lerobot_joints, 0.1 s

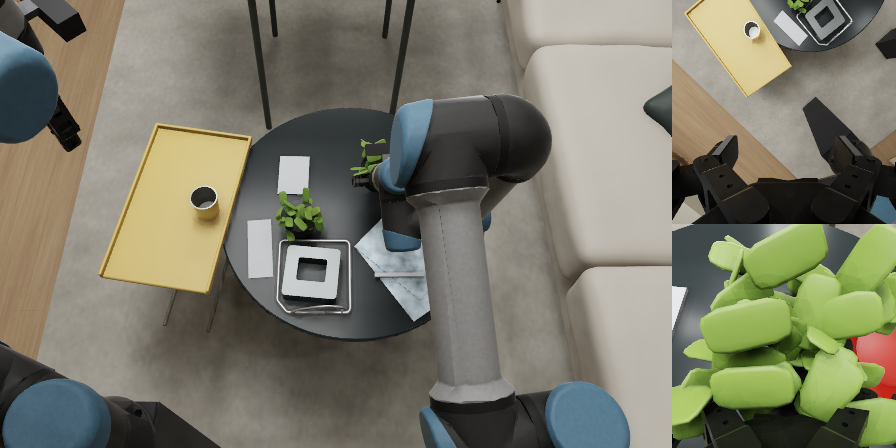R joints -172 -25 104 -199 -91 2, 643 -132 81, 49 5 -87, 9 -100 -1, 77. L joints -205 -114 98 -74 -89 19, 334 347 703, 0 2 -100, -69 -73 -1, 85. Camera -114 -2 1284, 47 -2 -88, 0 -100 2
{"right_j1.pos": -172.1, "right_j2.pos": -24.9, "right_j3.pos": 104.3, "right_j4.pos": -199.3, "right_j5.pos": -91.3, "right_j6.pos": 2.4, "right_grip.pos": 90, "left_j1.pos": -204.7, "left_j2.pos": -114.0, "left_j3.pos": 97.6, "left_j4.pos": -73.6, "left_j5.pos": -89.1, "left_j6.pos": 18.6, "left_grip.pos": 100}

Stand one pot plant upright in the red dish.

{"right_j1.pos": -176.7, "right_j2.pos": -25.0, "right_j3.pos": 104.5, "right_j4.pos": -199.5, "right_j5.pos": -89.0, "right_j6.pos": -1.5, "right_grip.pos": 44, "left_j1.pos": -204.7, "left_j2.pos": -114.0, "left_j3.pos": 97.6, "left_j4.pos": -73.6, "left_j5.pos": -89.1, "left_j6.pos": 18.6, "left_grip.pos": 100}
